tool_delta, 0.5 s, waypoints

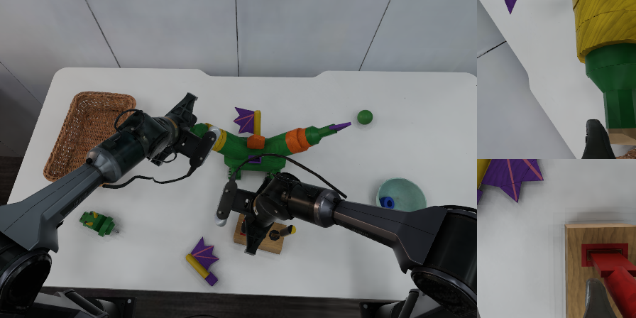R 10 738 204, -22 97 6, 27 0 96, 36. L -140 639 395, 11 82 57, -51 53 -67, 42. Camera 855, -2 90 44, 100 3 0

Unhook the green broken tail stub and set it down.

R501500499500500500464 L500500500500500500501
